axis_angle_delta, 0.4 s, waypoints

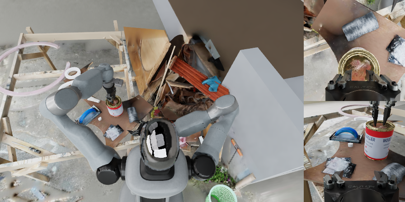R 328 148 81, 41 75 -52, 87 -49 0, 76. L 488 271 139, 1 0 -100, -98 21 -1, 34. Camera -187 41 1190, 54 -3 -84, -1 -100 2

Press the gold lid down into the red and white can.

right position: 0.0 0.0 0.0; rotation: -0.59 -0.57 0.57 0.1; gripper: 7.5
left position: 0.0 0.3 2.0; rotation: 0.33 0.92 0.20 0.6; gripper: 3.6
